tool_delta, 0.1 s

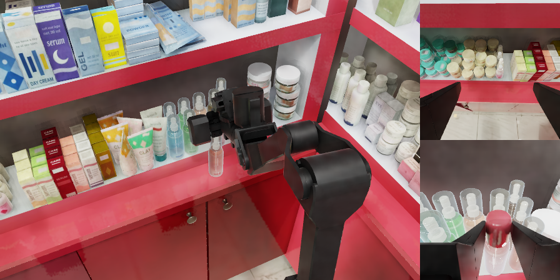R 18 611 672, -33 34 88, 94 0 35, 25. L -414 452 335, -33 66 68, 90 2 43, 86. Camera 724, 0 73 69, 100 1 0

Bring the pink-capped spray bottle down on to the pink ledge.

R504501493500500500494 L500500500500500500500
